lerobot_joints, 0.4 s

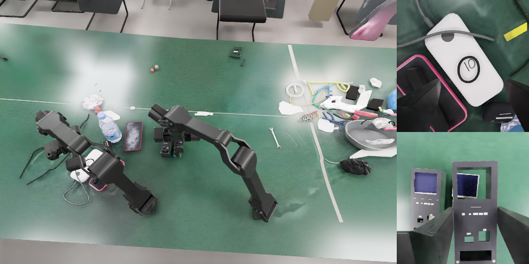R joints 57 122 108 -68 11 51, 270 125 100, 24 2 -97, 9 -100 0, 37. L joints 57 99 81 -67 -7 -59, 164 519 112, -6 13 -99, 90 44 0, 63. Camera -157 24 921, 49 2 -87, 5 -100 1
{"right_j1.pos": 57.1, "right_j2.pos": 121.6, "right_j3.pos": 107.9, "right_j4.pos": -67.6, "right_j5.pos": 10.6, "right_j6.pos": 50.7, "right_grip.pos": 43, "left_j1.pos": 56.9, "left_j2.pos": 99.2, "left_j3.pos": 80.8, "left_j4.pos": -67.3, "left_j5.pos": -7.2, "left_j6.pos": -59.0, "left_grip.pos": 73}

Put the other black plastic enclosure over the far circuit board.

{"right_j1.pos": 58.8, "right_j2.pos": 123.8, "right_j3.pos": 111.0, "right_j4.pos": -69.4, "right_j5.pos": 12.2, "right_j6.pos": 58.0, "right_grip.pos": 37, "left_j1.pos": 56.9, "left_j2.pos": 99.2, "left_j3.pos": 80.8, "left_j4.pos": -67.3, "left_j5.pos": -7.2, "left_j6.pos": -59.0, "left_grip.pos": 72}
